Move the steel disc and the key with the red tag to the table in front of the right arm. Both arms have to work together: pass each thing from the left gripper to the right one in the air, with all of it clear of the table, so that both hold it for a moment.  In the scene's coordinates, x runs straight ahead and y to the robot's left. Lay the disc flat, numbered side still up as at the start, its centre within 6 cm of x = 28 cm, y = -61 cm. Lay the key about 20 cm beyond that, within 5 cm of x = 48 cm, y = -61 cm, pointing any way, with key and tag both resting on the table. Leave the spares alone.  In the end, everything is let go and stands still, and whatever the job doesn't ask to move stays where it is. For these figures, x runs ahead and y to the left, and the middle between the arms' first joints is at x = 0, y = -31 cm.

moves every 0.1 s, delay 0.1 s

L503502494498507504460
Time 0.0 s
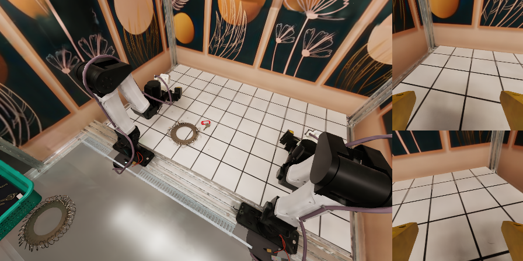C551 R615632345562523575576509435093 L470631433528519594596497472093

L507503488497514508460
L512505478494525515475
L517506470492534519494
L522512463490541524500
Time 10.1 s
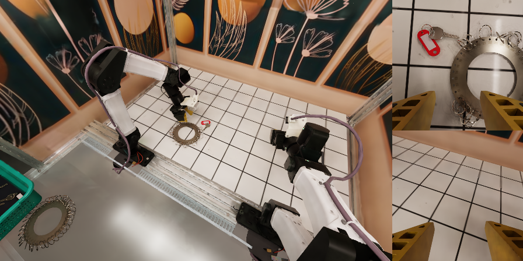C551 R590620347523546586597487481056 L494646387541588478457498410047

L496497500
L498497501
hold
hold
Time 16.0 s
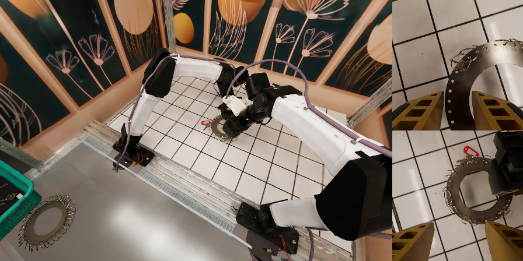C551 R534618353471590534572498569056 L550638375535588469429504430028

R488518500491501497500 L497490496497500503490
R495515498492502497500 L494491497497500502490
R501514495493502497500 L495491497
R504512494493502498500 L497490498
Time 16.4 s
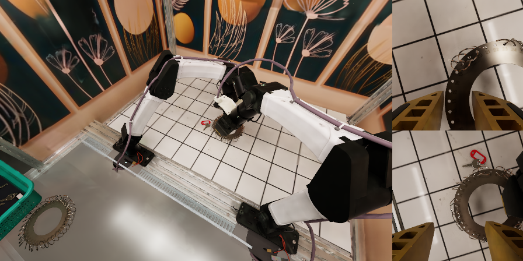C551 R530619355471591531572499569056 L550638375533589468428501430028

R504512494494501498500 L498490499
R504512494494501498500 L499491499
R504512494494501498500 L499492499
R504512494494501498500 L499494498
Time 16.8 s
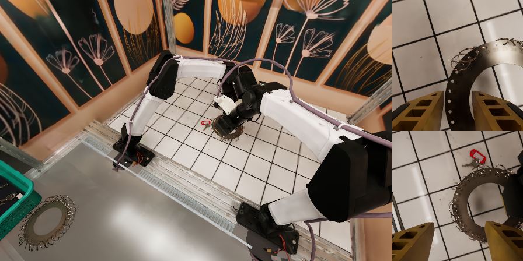C551 R530620355472591531573499569056 L549637374532589468428500430028

R503510494495501498500 L500495498
R503506494496500498500 L501495498
R502504496 L501495498
R501502497 L501496499
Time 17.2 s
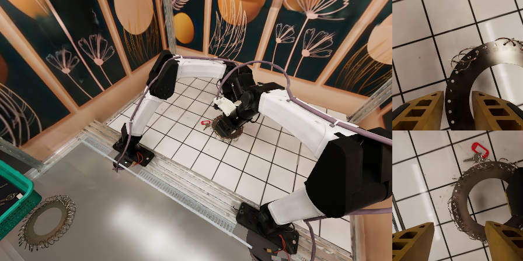C551 R531621354473592527573501568056 L549637374531589466428499430028

L501496500
L501497500
L501497500
L501497500
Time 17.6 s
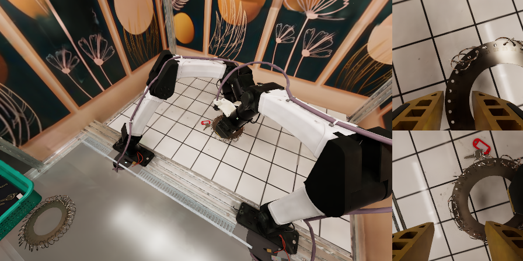C551 R531622353474593526573501568056 L549637373532588466428499431028

L501497501
L501497501
L501497501
L501497500
L501497501
L501498501
L500498501
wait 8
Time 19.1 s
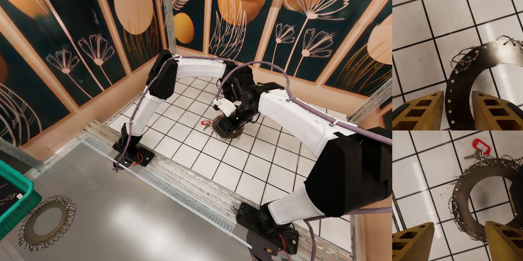C551 R531622353474593526573501568056 L549636373532588466428500431028

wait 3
R496512504502500502500
R492523508503500504500
R489532511503500505500 L499502500
R487536512502500505500
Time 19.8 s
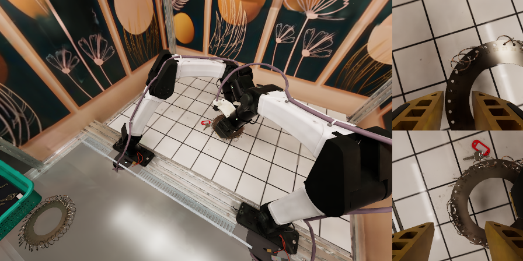C551 R531626354474593527573501568056 L549636373532588466428500431028

R485530513503500505500
R484524513504500505500
R487514509503500505500
R491509506502501504500
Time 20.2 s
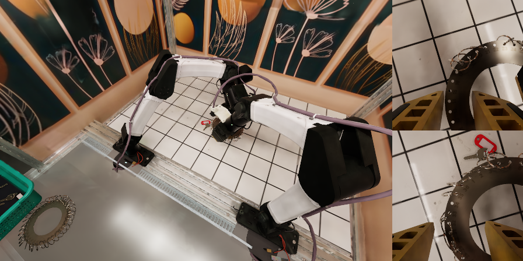C551 R528634357473592528573501569056 L549636373532588466428499431028

R493505502501501504500
R494505500501501504500
R494506499500500503500
R495506498500500503500
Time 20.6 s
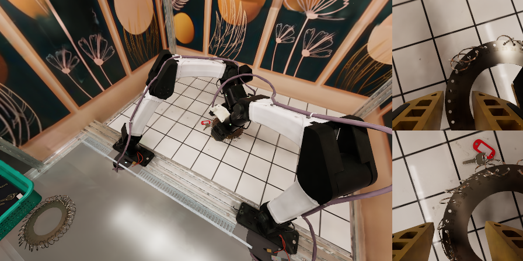C551 R528634358472592529573500568056 L549636373532588466428499431028

R495505498500500503500
R497503499
R498501500
R498499500
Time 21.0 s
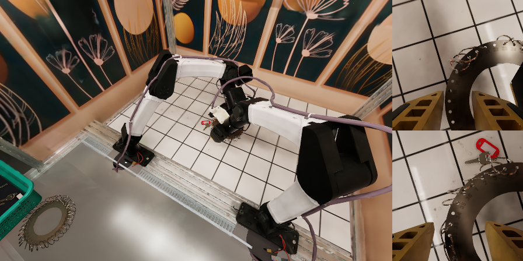C551 R527636358470591529573502568056 L549636373532588466428499431028

hold
hold
hold
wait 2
R501499500500500500460
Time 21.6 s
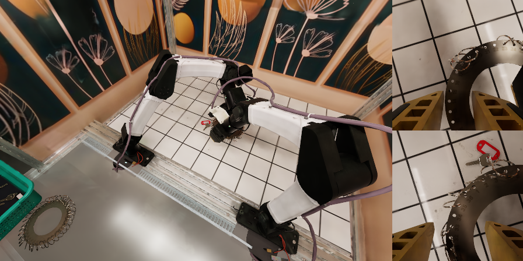C551 R526636358470591529573502568056 L549636373532588466428499431028

R501499500500500500460
R501499500500500500464
R500499499500500500473
R500499499500500500473
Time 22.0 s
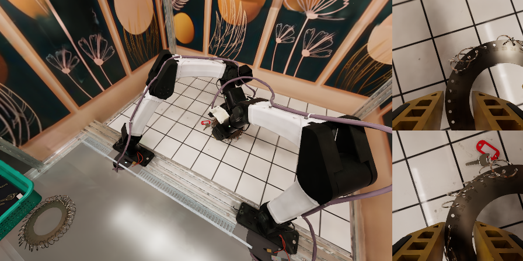C551 R526636358470591530573502568029 L549636373532588466428499431028

R500499499500500500473
hold
hold
hold
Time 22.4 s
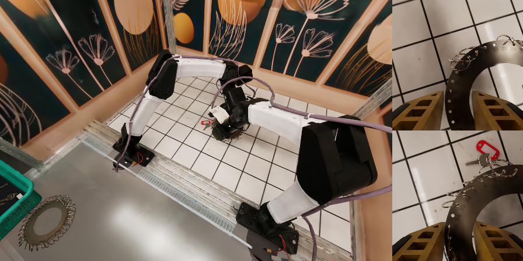C551 R526636358470591530573502568029 L549636373532588466428499431028

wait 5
L501500500500500500514
L501500500500500500513
L501500500500500500511
hold
hold
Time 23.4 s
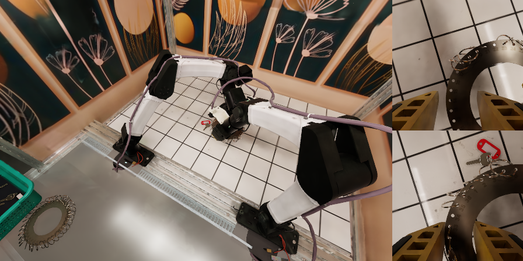C551 R526636358470591529573502568029 L549636373532588466428499431040

R501498501
R501498501 L495489505500499500500
R500498501 L489478511500498499500
R513500494 L475474520501488496484
R525501487 L459473525501478494484
R543504476 L457483517500468492492
R556506471 L472493511502462489500
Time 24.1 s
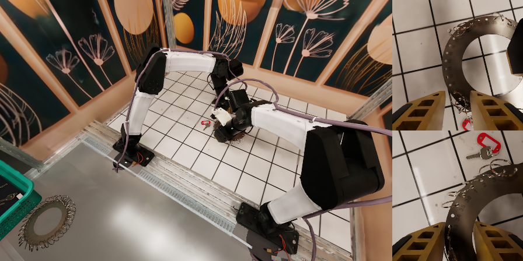C551 R530636355469591529574503567029 L538631378537588469437499422024

R561510465500501499490 L488504507503457487500
R561512462499501499490 L495510505503455487500
R558514460498503499490 L499508506504453486500
R557514459497505499490 L500503508505451484500
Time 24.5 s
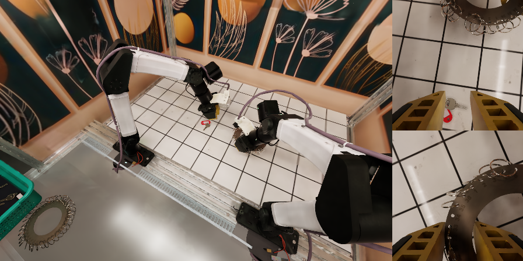C551 R552638344472591532580503560029 L526634376550585487470503405024

R555516458497505499490 L499499511506449483500
R553517459497505499490 L496498512505448483500
R545519466497503500490 L494498514505447483500
R536521473498500500490 L491499514505446482500
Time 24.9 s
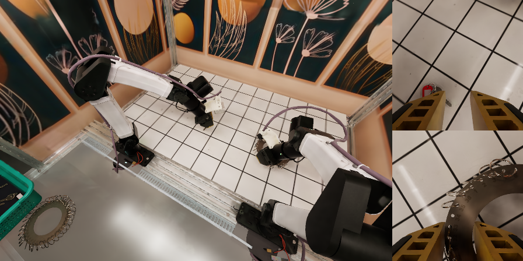C551 R575643330480592534589503546029 L521638372558580515517507402024

R525522483498497501490 L487503515505446482500
R518526490498496502490 L483507515506446482500
R512527497499495502490 L481513517506450483500
R511525503501496501490 L480517517506455483500
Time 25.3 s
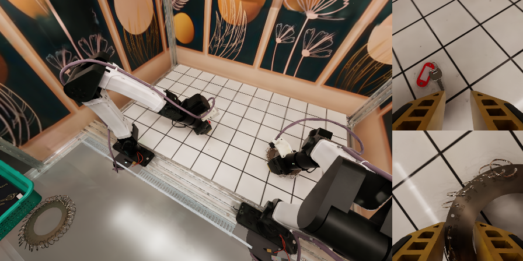C551 R582648326480593532590504544029 L516642370553576538552506415024

R507517505502496500490 L483519517506463486500
R505511506502497500490 L486519515506471489500
R502507504502497501490 L493508514506480491500
R501507502 L497501512505486492500
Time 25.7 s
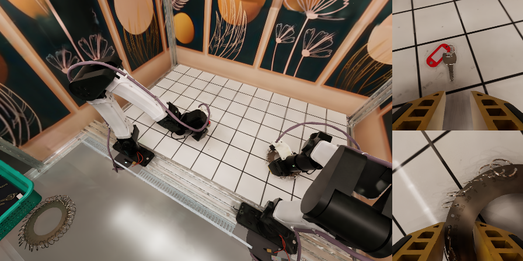C551 R584651326480592533589503546029 L511649372545571554575503434024

R500507501 L498497511505490494500
R500507500 L498499509505492496500
R500505500 L497500508505494497500
R499504499 L497500508505494498500
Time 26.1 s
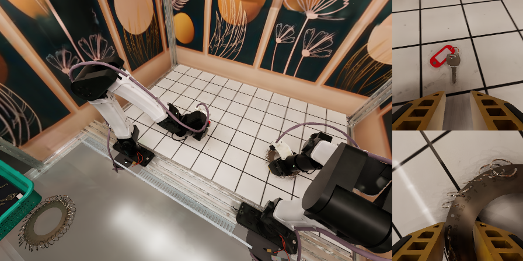C551 R584652327479592534588503547029 L511649373544569557579500438024

R498503497 L497500507505496499500
R498503496 L498500505504497499500
R498502496 L499500503503498500500
R498502496
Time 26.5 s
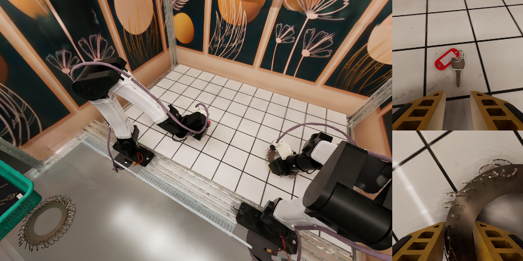C551 R585652328479591535588502548029 L510649375543566561581501442024

R498502496
R498502496
R498502496
R498502496
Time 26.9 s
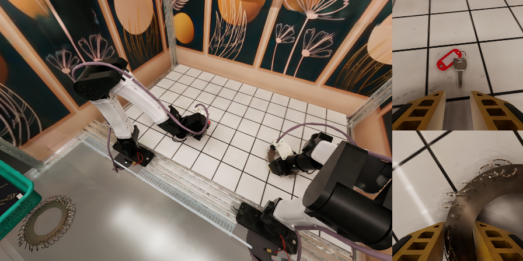C551 R585652328479591535588502548029 L510649375543566562582502442024

R498502496
R498502496
R498502496
R498502496
R498502497
R498502496
R498502497
R498502497498500500525 L506505506
R498502497498500500525 L512511513
R499502497498500500521 L515516515499499499500
R503497503 L516515514
R505495507503500498500 L515511509499501496500
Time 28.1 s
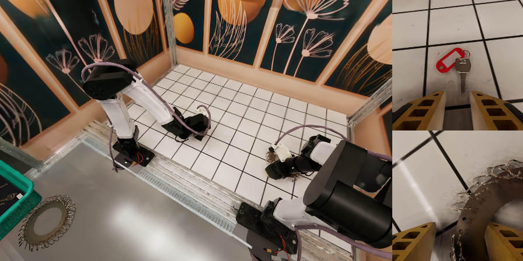C551 R583654325476592531588507547052 L511654378539567563583505444024

R505495506502500498500 L514510506499502496500
R505495507503500498500 L512505504499502496500
R505495507503500498500 L508504502499503498500
R505495507503500498500 L504504501
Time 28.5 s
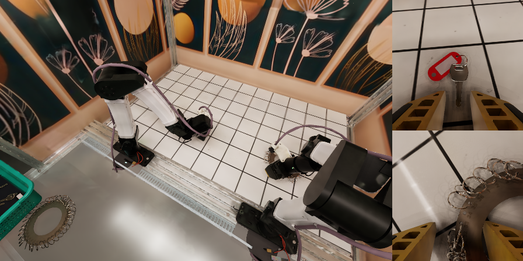C551 R583654325476592531588507547052 L514657380541565564583502445024

R505495507503500498500 L502504501
R505495507503500498500 L501504501
R505495507503500498500 L501504501
R505495507503500498500 L500504500
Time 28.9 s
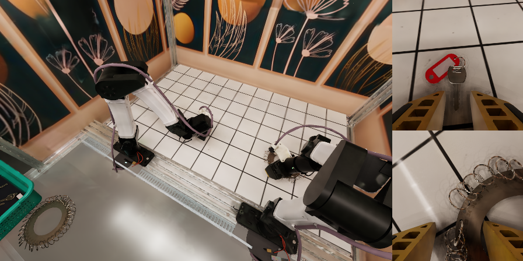C551 R583654325476592531588507547052 L515657380542565563582501443024

R505495507503500498500 L499504499
R505495507503500498500 L498504499
R505495507502500498500 L497504499
R504495506502500498500 L497504499
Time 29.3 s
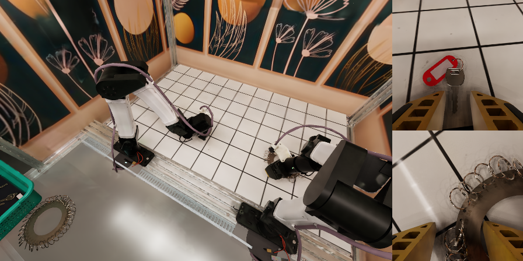C551 R583654325476592531588507547052 L516657380543565562582500443024

R504495506502500498500 L496503499
R503497504 L496503499
R502498503 L496503499
R502498502 L496503499
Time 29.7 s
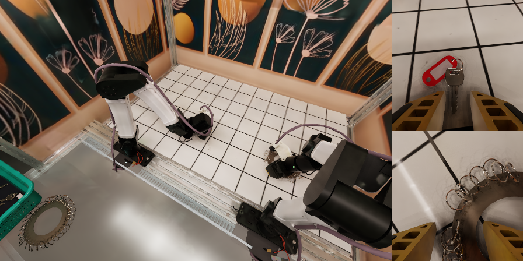C551 R584653326477592532588505547052 L516657380544565562582500442024

R502499502 L496503499
R502499502 L496503499
R501499502 L496503499
R501499502 L496503499
R501499502 L496503499
R501499501 L496503499
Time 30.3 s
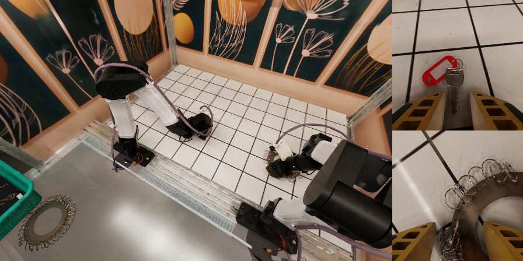C551 R584653326478592532588505547052 L516657380544565562582500442024

L496503499
L496503499
L496503499
L496503499
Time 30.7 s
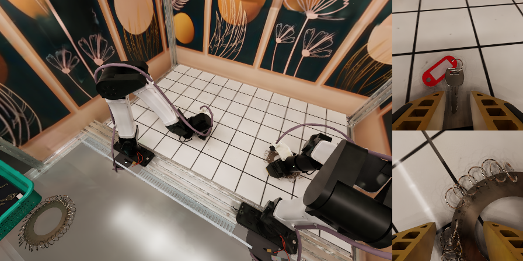C551 R584653326478592532588505547052 L516657380544565562582500442024

L497503499
L497503499
L496503499
L496503499
L496503499
L496503499
R502492496 L496503499500499502475
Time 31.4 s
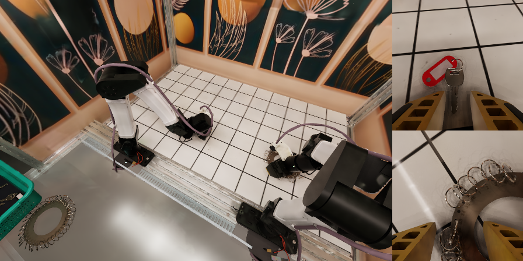C551 R584653326478592532588505547052 L516657380544565562582500442024

R504483493 L496503499500499502475
R506474490 L497503499500500502492
R505471486 L496503500500499502495
R499478483497498503500 L496503500500499502495
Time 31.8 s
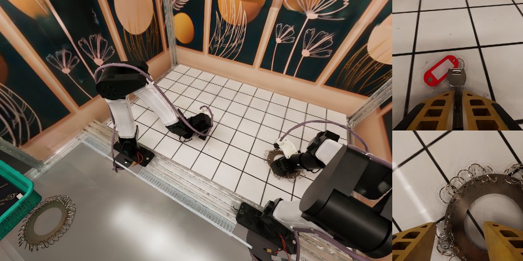C551 R588646327482591536589499545052 L516657380544565562582500442006

R494485482496497504500 L496503500500499502495
R491493485496497505500 L497503500
R491497489496498505500 L497502501
R492499492497498504500 L497502501
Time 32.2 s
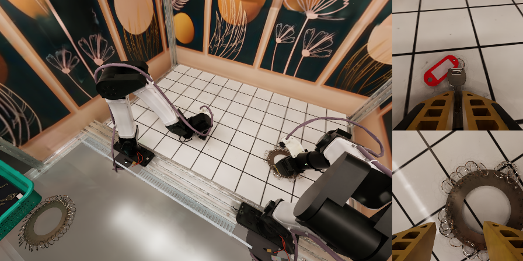C551 R589642324482592535589500546052 L516657380544565562582500442006

R494499494498498504500 L497502501
R494499495498498503500 L497502500
R495499495498498503500 L497502500
R495500496499499503500 L497502501
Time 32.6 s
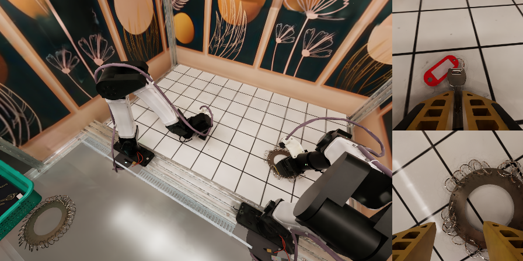C551 R588642323480592533588502547052 L516657380544565563582500443006

R496500497 L498502501
R497500499 L498502500
R498500500 L498502500
L498502500
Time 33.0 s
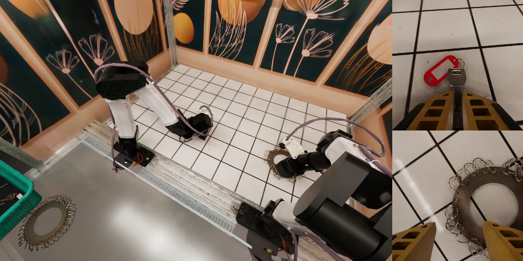C551 R587642322479592533588503547052 L516657380543565563582500443006

L498502500
L498502499
R498497508502498502493 L505491500500504501495
R496494515504496504493 L512479501500507502495
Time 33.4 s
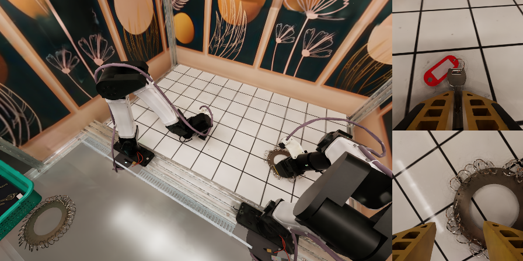C551 R587641323478592533588504547051 L516657381543565563582500443006

R493488526507493507495 L522465502500513501495
R490485533508490509500 L533451502499519499495
R486481540511488511500 L545443502499528495495
R484479544512486513500 L556435502500536491495
